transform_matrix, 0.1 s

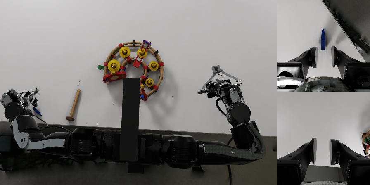R 287 -306 148, 45 11 -89, -26 97 -1, 25. L 139 470 25, -9 -11 -99, -78 62 0, 31. Camera 10 -17 1560, 15 1 -99, 7 -100 0
right matrix: -0.854 -0.259 0.451 0.287 -0.233 0.966 0.112 -0.306 -0.465 -0.010 -0.885 0.148; gripper: 0.025
left matrix: -0.617 -0.782 -0.090 0.139 -0.774 0.624 -0.107 0.470 0.140 0.004 -0.990 0.025; gripper: 0.031

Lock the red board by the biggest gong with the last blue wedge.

right matrix: -0.854 -0.260 0.450 0.287 -0.234 0.966 0.112 -0.306 -0.464 -0.010 -0.886 0.148; gripper: 0.026
left matrix: -0.619 -0.780 -0.092 0.139 -0.772 0.626 -0.112 0.468 0.144 0.002 -0.990 0.019; gripper: 0.033
